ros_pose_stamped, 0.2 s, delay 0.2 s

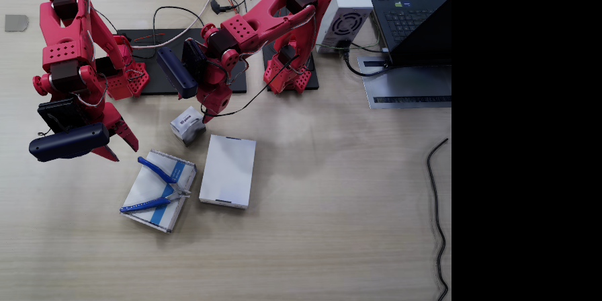R 196 -139 104, 29 6 -96, 57 -81 12, 30. L 117 -9 90, 17 -24 -96, 69 72 -6, 59. Camera 347 28 511, -34 2 -94, 3 100 1
right_pose: {position: {x: 0.1963, y: -0.1386, z: 0.1040}, orientation: {x: 0.940, y: 0.307, z: 0.147, w: 0.018}}
right_gripper: {position: 0.0302}
left_pose: {position: {x: 0.1175, y: -0.0092, z: 0.0896}, orientation: {x: 0.366, y: 0.919, z: -0.081, w: 0.124}}
left_gripper: {position: 0.0592}

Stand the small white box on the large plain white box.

right_pose: {position: {x: 0.1955, y: -0.1384, z: 0.1050}, orientation: {x: 0.940, y: 0.307, z: 0.146, w: 0.018}}
right_gripper: {position: 0.0304}
left_pose: {position: {x: 0.1176, y: -0.0117, z: 0.0904}, orientation: {x: 0.368, y: 0.919, z: -0.079, w: 0.121}}
left_gripper: {position: 0.0590}
